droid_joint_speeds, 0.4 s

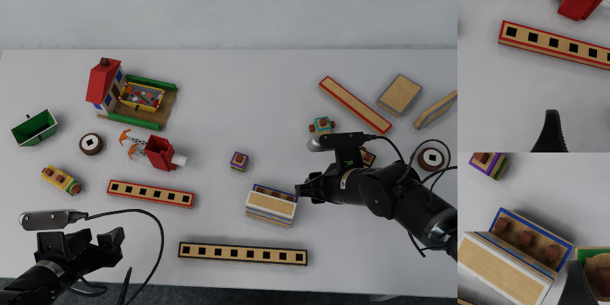R joints 30 79 -46 9 35 15, 265 -127 120, 34 30 -89, 19 -95 -24, 30. L joints -5 28 -22 -10 49 -6, 161 254 159, 62 -20 -76, -3 -97 23, 57. Camera 1 -6 849, 41 6 -91, 1 -100 -6

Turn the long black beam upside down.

[-0.10, 0.17, 0.16, -0.23, -0.10, -0.23, 1.00, -0.07, -0.14, 0.06, 0.25, -0.12, 0.10, 0.42]
